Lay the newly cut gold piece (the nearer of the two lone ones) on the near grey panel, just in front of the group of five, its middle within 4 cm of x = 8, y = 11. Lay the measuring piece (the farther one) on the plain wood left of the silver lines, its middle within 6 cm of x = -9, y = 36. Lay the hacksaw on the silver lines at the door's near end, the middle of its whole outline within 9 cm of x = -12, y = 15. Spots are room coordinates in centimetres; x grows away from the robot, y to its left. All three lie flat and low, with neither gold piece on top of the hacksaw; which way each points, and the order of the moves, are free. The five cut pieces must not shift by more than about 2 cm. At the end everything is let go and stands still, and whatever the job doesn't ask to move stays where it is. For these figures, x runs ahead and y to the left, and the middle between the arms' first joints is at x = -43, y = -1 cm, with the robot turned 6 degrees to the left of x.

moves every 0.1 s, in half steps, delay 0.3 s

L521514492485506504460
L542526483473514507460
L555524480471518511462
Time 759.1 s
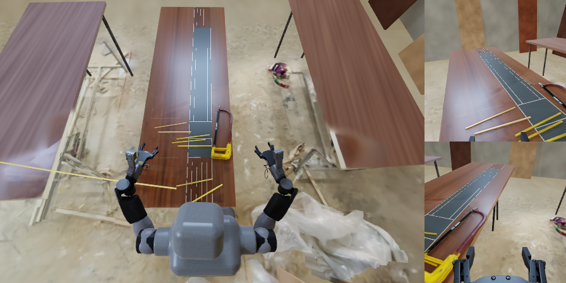C566 R576755362473523593596501528070e565785240 L416756360524527593597502474071e422782234

L553526480470518513481
L555526478470520515492
L553528478472520515500
L553528478472522515500
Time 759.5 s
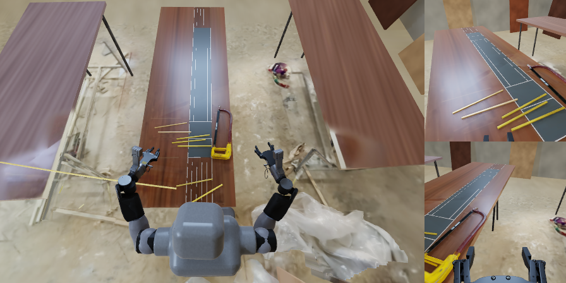C566 R576755362473523593596501528070e565785240 L426763356532548582593501464021e412778236

L549532474470520517500e327340516
L548546465463522524500e339322538
L555558456456526529500e366316563
L550560451458528533500e400326579
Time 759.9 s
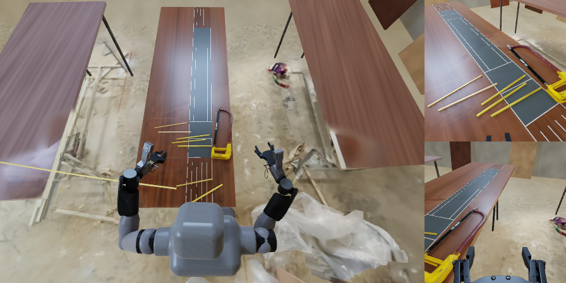C566 R576755362473523593596501528070e565785240 L436766353539560570587501451020e395765241

L540556454462526534500e436346585
L532540465472524531500e470380583
L538530470477526526500e492400584
L542528469479528526500e504404587
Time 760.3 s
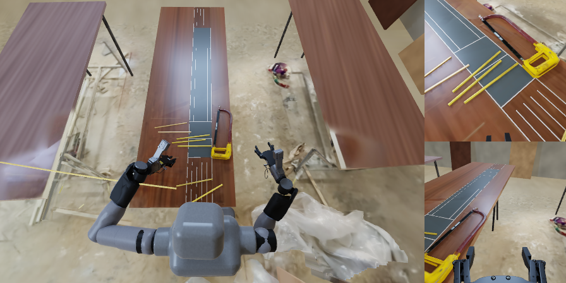C566 R576755362473523593596501528070e565785240 L449776344538581545577499436020e378741252

L542528467481528528500e518404591
L545528463483532528500e529406594
L545526463485532528500e542410591
L542522467489530527500
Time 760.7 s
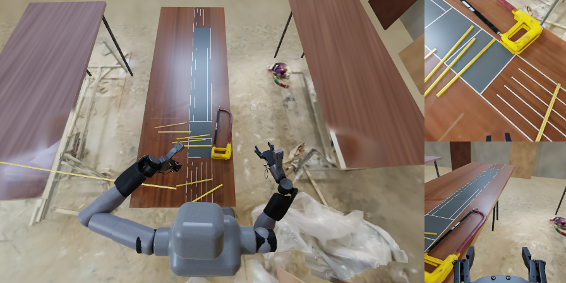C566 R576755362473523593596501528070e565785240 L456782338533590528567499426020e376725265

L540524468491530525500
L541530462489530523500
L541532462489530523500
L536532466491528521500e573458561
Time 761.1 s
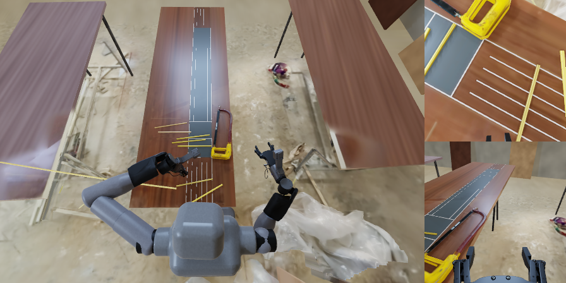C566 R576755362473523593596501528070e565785240 L467789329518598510547500412020e386709284

L530530471496524516500
L525526479497520512500
L518518484497512508500e545470525
L509520489497506506500e536466516
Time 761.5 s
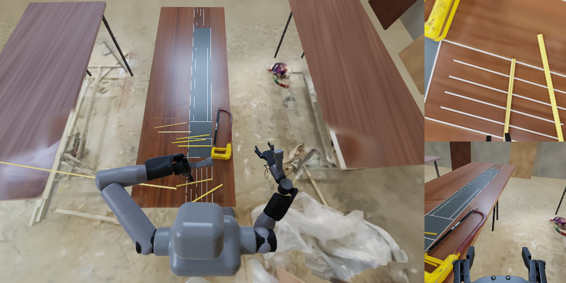C566 R576755362473523593596501528070e565785240 L474795322505600502528500404020e399701296

L500518502502504504500
L500520500
L502518496500502502500e525476509
L502518496e533466510
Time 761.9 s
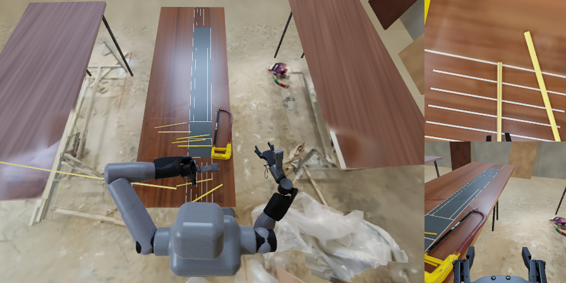C566 R576755362473523593596501528070e565785240 L477799319502600500523500403020e406697301

L498512502
L500512500500502502500
L502512498e525478507
L502510498e524478505
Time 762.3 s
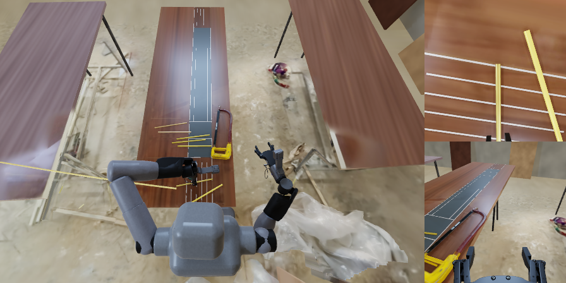C566 R576755362473523593596501528070e565785240 L477802319501600500521500402020e411694302

L496502504
hold
hold
hold
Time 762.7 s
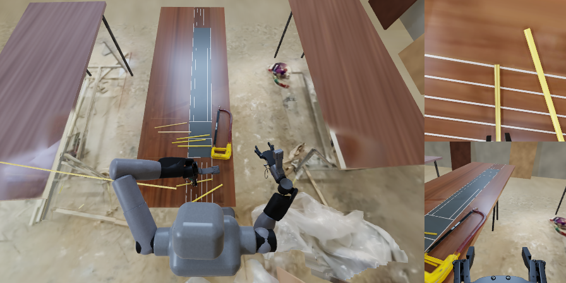C566 R576755362473523593596501528070e565785240 L478804319500600500520500402020e414692303

L500508498
L498516496
L499518494
L498516496e513498506
L498516498e513498506
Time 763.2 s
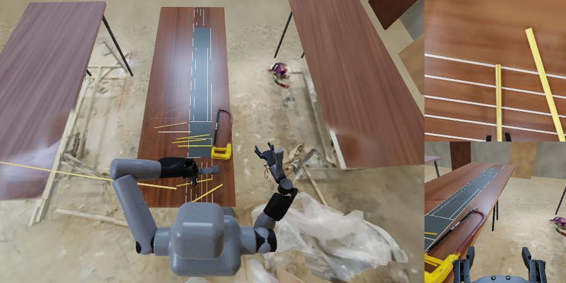C566 R576755362473523593596501528070e565785240 L478805319500600500521500402020e414692303

L496514500
L500512500
L500510498
L500506500
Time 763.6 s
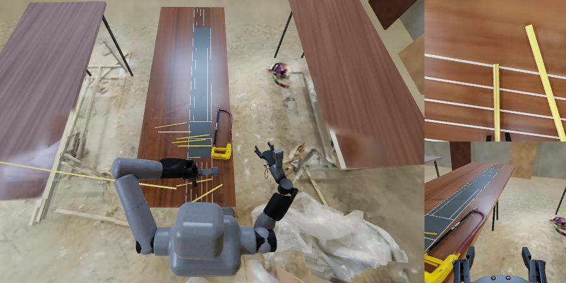C566 R576755362473523593596501528070e565785240 L477808318500600500521500402020e415692304

L500504500500500502480
L500504500500500500480
L500502498500500500492
L498502498500500500494
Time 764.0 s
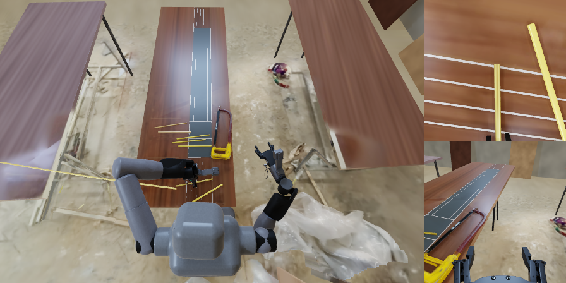C566 R576755362473523593596501528070e565785240 L477809318500600500521500402009e416693304

L500502496500500500494
L500502496500500500494
hold
hold
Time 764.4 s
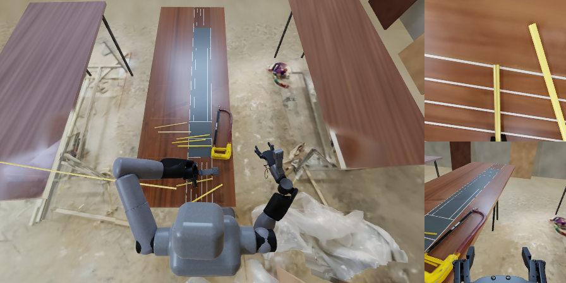C566 R576755362473523593596501528070e565785240 L477809318500600501521501402007e416693304

L498482498
L496462498
L473450511500508500494
L449452520502516500494
L431470524502516500494
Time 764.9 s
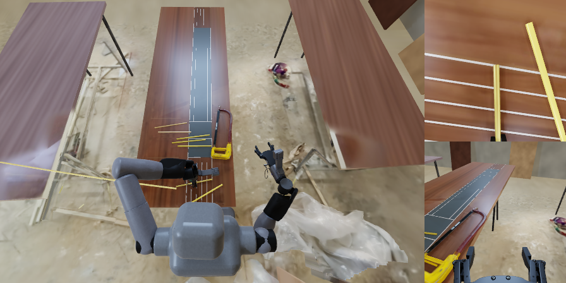C566 R576755362473523593596501528070e565785240 L477807317500600499521499402007e414691302

L431484522502518500494
L431490520502516500494
L431492520502518500494e440510461
L427494522502518500494e434522458
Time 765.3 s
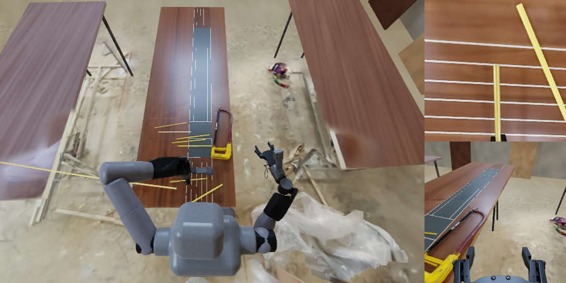C566 R576755362473523593596501528070e565785240 L465801321500600499506499400007e406685296

L434498516498514498494
L431498520500516498494
L427496526502518500494e453516458
L427496524502516500494e447530456
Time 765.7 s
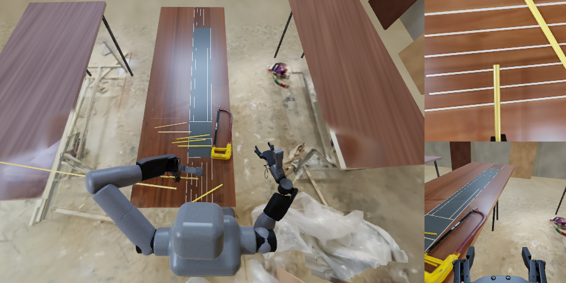C566 R576755362473523593596501528070e565785240 L451800324500600499492499400007e396686288

L435498521500516496494
L433500520500518498494
L429498524502516500494e462530459
L429502522502516500494e460540461
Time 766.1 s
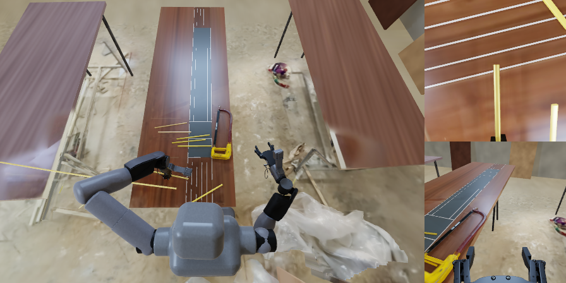C566 R576755362473523593596501528070e565785240 L436800327500600499476499403007e388689280

L441508519502514496494
L450508516502512498494
L469504510500506500494
L479512508500504500494e483538488
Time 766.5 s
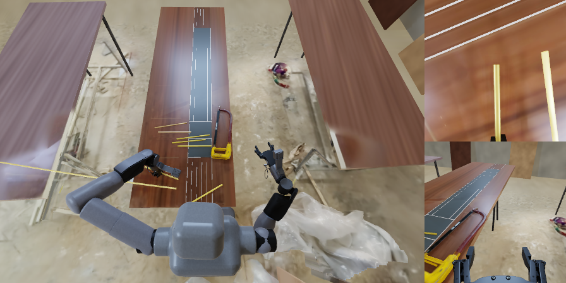C566 R576755362473523593596501528070e565785240 L422801332500600500463500407007e382694274

L483518508502504500494e481548488
L487522505500502496494
L489516505
L491510507500502500494
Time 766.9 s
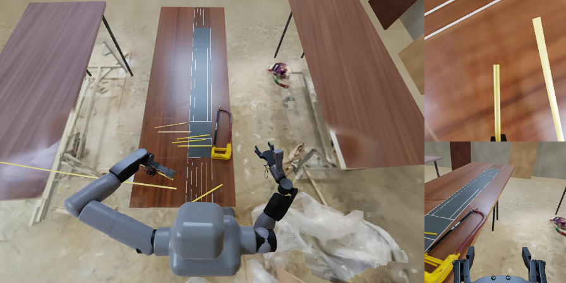C566 R576755362473523593596501528070e565785240 L416804333499600500459500409007e379698272

L495510505e493528495
L500512504e491532493
L504514500
L502514502
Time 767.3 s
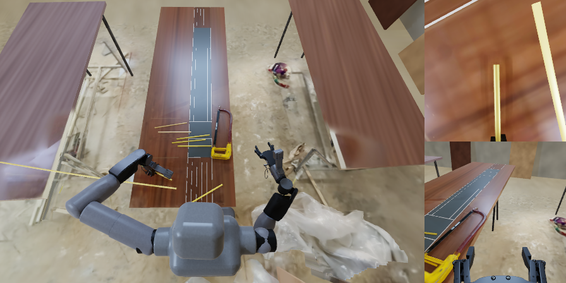C566 R576755362473523593596501528070e565785240 L414806333499600499457499410007e378701271

L499508506
L499502506502500500514
L501498506502500498513
L502498504502500498510e496510496
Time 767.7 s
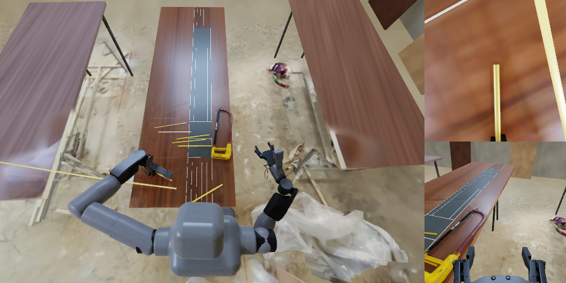C566 R576755362473523593596501528070e565785240 L414809333500600499457499410007e378705271

L502498504e496508496
hold
hold
hold
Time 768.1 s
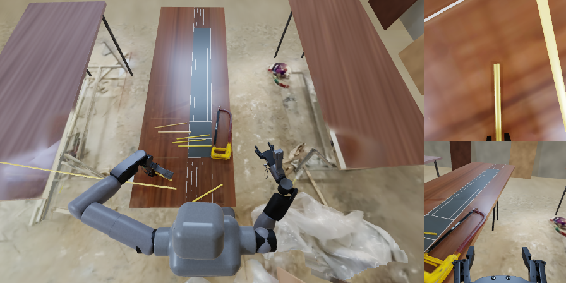C566 R576755362473523593596501528070e565785240 L414809333500600500457500410019e377706271

hold
L504470500
L506444499
L534442506502494500500
L556454506502490500500
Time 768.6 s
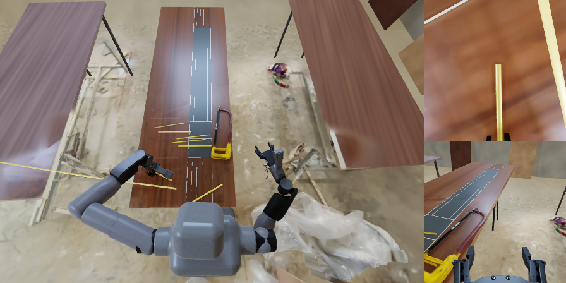C566 R576755362473523593596501528070e565785240 L415807333500600499457499410019e377705270

L562464501502492500500
L566478502502490500500
L572490500500488500500
L575494499500488500500
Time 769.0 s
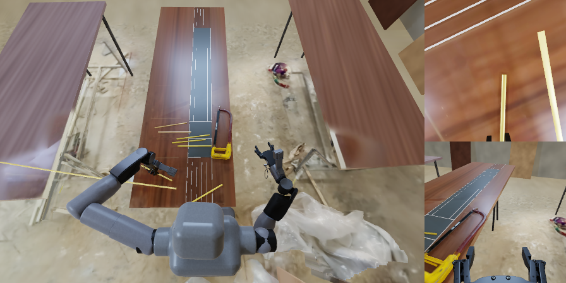C566 R576755362473523593596501528070e565785240 L423798333499600500463500407019e379703272

L549498498500494500500
L549500494500492498500
L564500489500484498500e528486535
L576500485500486500500e535486544
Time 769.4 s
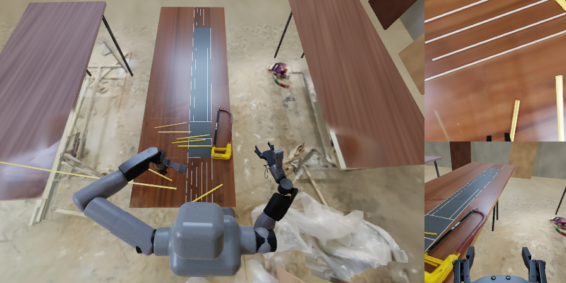C566 R576755362473523593596501528070e565785240 L436796333499600500471500404019e383701279

L543500491500492502500
L546500485500490500500
L559500477500482500500
L572500468498484500500
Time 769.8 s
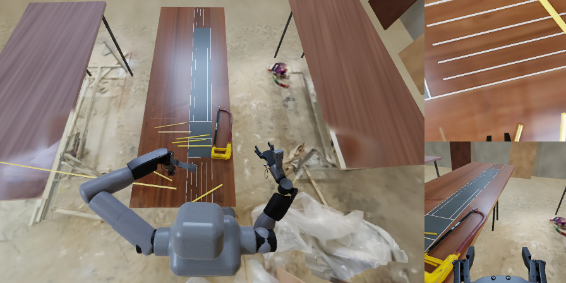C566 R576755362473523593596501528070e565785240 L448796331500600500481500402019e388700285

L547502479498490500500
L543502473500488498500
L553500462500480500500
L564500449498480500500
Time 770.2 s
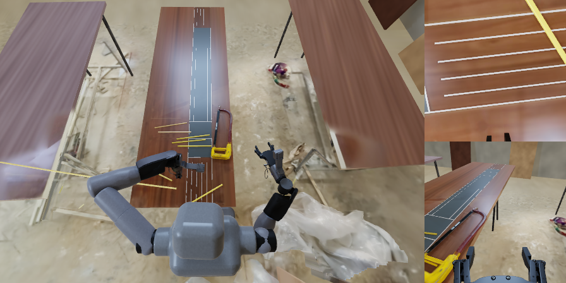C566 R576755362473523593596501528070e565785240 L458796327500600500493500400019e392703290

L544502467498490498500
L532498471502484502500
L543498459502476502500
L548498453504476502500e549470530
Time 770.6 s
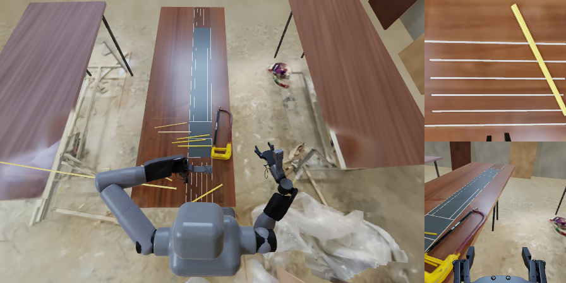C566 R576755362473523593596501528070e565785240 L468796320501600499507499400019e396704295

L553500446502472502500e561466531
L557502440500468502500e579446531
L548502449502472504500e584436526
L541506456503474506500e584442520
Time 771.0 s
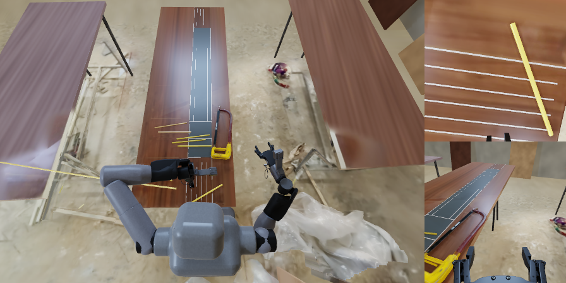C566 R576755362473523593596501528070e565785240 L477796312502600499523499403019e405696299

L534508466504478504500
L530508471502484502500
L525508475500488500500
L516514484500492500500
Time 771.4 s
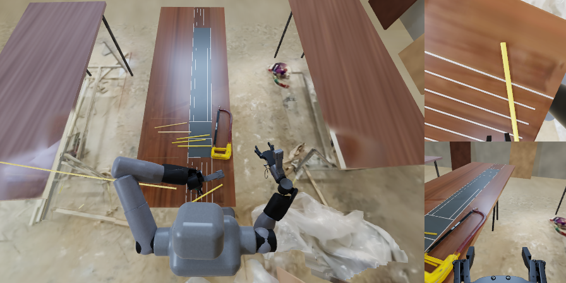C566 R576755362473523593596501528070e565785240 L487797302500600500543500410019e419688303

L505518493e530490503
L502518496502496502500
L504516498
L505516495
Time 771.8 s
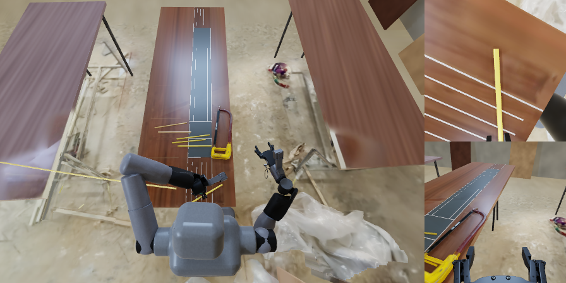C566 R576755362473523593596501528070e565785240 L490800299500600500548500412019e427685305

L505516495498496500500
L507514495
L507512495
L504506496e491522505
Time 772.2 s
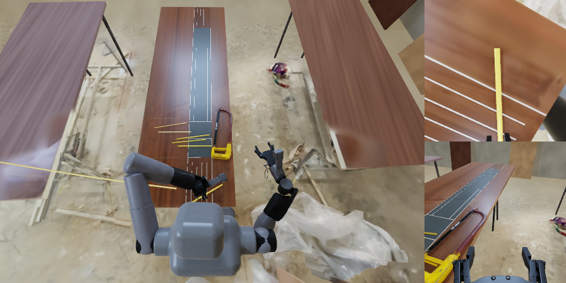C566 R576755362473523593596501528070e565785240 L490803298500600500550500413019e428687306

Le489518505
L504500498
hold
hold
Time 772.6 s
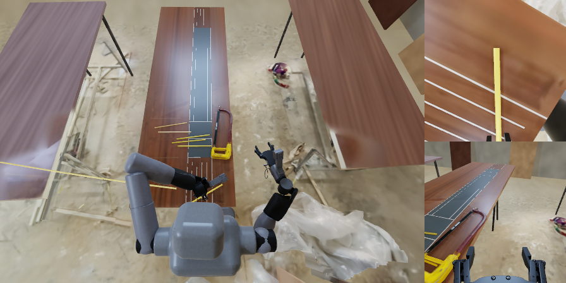C566 R576755362473523593596501528070e565785240 L491804298500600500550500414019e428690307

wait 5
L509506505
L517512510
L519514510
L515510508
L512506503e503522506
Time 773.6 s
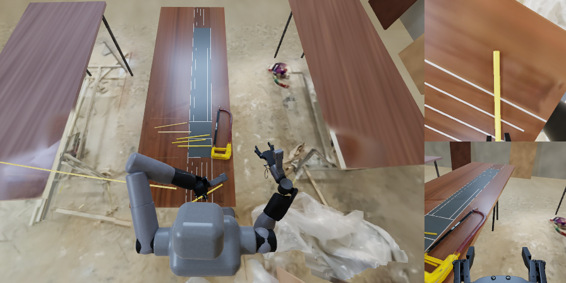C566 R576755362473523593596501528070e565785240 L493805299500600500551500414019e429692308

L508510501e497526506
L506514499
L504514500
L502514500
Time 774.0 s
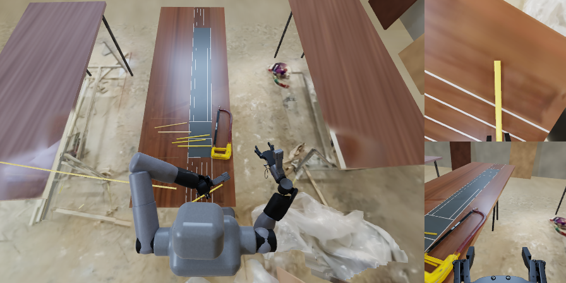C566 R576755362473523593596501528070e565785240 L495807300500600500550500414019e430695309

L500510498
L500504498e494516503
L500502500500498500481e492518501
L500502498500498500481
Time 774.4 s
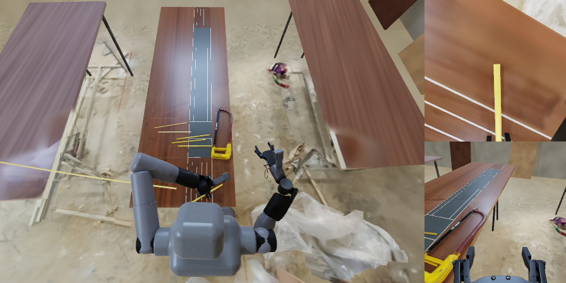C566 R576755362473523593596501528070e565785240 L496809301500600500550500414019e430698310

L500502498500500500492
L500502498500500500494
L500500500500500500494
L500500500500500500494
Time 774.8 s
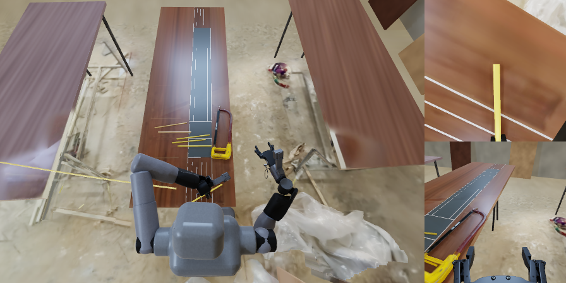C566 R576755362473523593596501528070e565785240 L496810301500600500551500414007e430700310

L499482506
L499464512
L497464540502506500494
L493474564502510500494
L493484558502506498494
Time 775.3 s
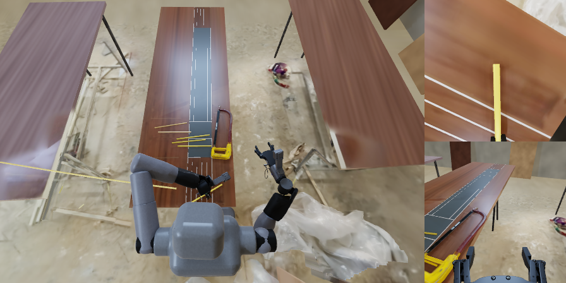C566 R576755362473523593596501528070e565785240 L496807301500600499551500414007e429699310

L489488557500506498494
L483490562500510500494
L480490572500508500494e485496494
Re511498493 L489494541e500480496
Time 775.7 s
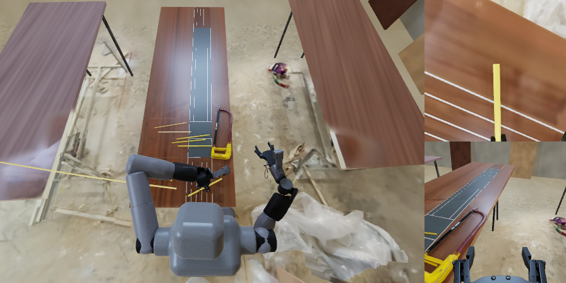C566 R576755362473523593596501528070e565785240 L494803312500600500544500410007e425697308

R487510509498504500472e501500492 L473488541502504502494
R474524515496506498472 L460484548502510500494
R462526518496504500482 L455480559500508498494
R475516511 L472488533e491474489
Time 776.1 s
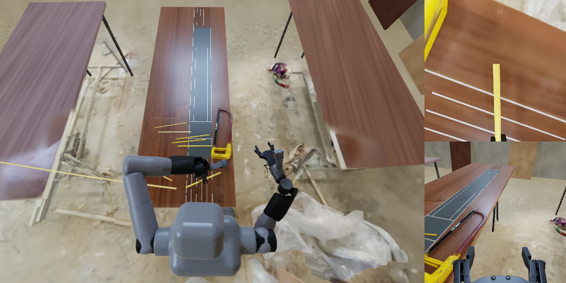C566 R576756363475524594597500526060e565785240 L490801322499600500538500407007e421696307

R468518514496506502500 L468488529500502500494e499456488
R461528524494510499500 L449480544504510504494
R442532528494508499500e480502502 L442476550502508502494
R464520518496504502500e498500498 L462484532
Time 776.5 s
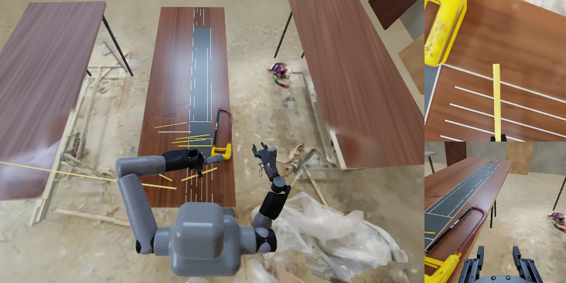C566 R571761366480528594598500521042e561785239 L483799330501600500532499405007e416695305

R460526517492504501500 L462484532500504500494e502458484
R459536525488510499500 L451482539500510498494e500454480
R438538531490508501500 L435474553504508502494
R459524521494506501500e495500509 L458482531
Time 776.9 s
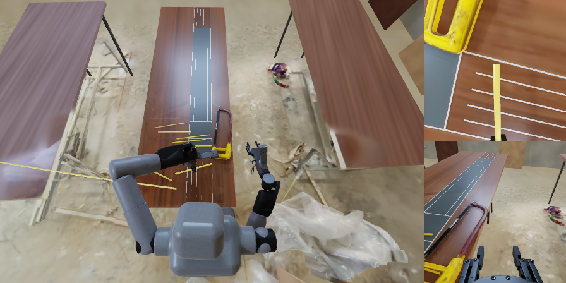C566 R564767370486532594599500515042e557786241 L475796337501600498527498404007e414689302

R459524519492506501500e500500516 L462484532502504500494
R459536525486510496500 L453480539500510500494e475502489
R442540532486508500500 L440476549502508500494e469510488
R459522521492504501500 L468486531
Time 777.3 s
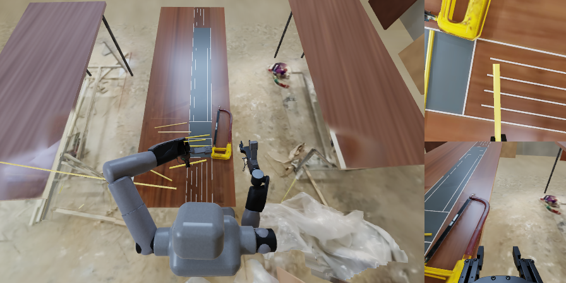C566 R556773375492539592600500508042e552786244 L466792344500600499520499402007e413684299

R461524520490506501500e491496527 L465488528500504500494
R459538527486510500500e482494536 L451482537500508500494
R446544532484508500500 L440476549502508500494e471518491
R463526522490506501500 L460484532e468528494
